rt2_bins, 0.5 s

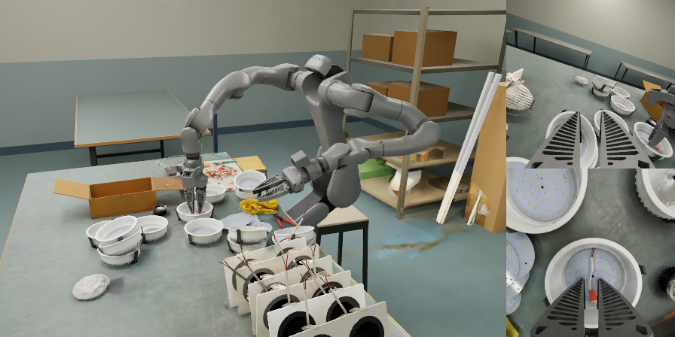R 531 -29 29, -3 -7 -100, 86 -50 1, 22. L 369 269 196, 94 -2 -33, 9 -95 30, 35. Camera 894 1617 823, -33 -88 -34, -94 35 0

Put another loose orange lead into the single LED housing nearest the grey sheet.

0 127 128 149 128 128 128 205 128 128 128 128 128 128 179
